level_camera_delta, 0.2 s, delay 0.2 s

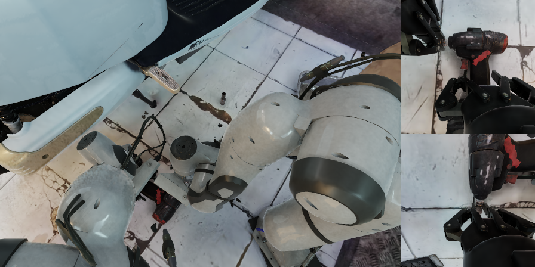R -45 929 218, -1 100 0, -82 -1 57, 31. L -188 925 172, 36 91 -23, -54 0 -84, 75. Camera 963, 0 92 40, 100 0 0

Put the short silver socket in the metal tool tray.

R500501501500500500469 L499500501501500500441
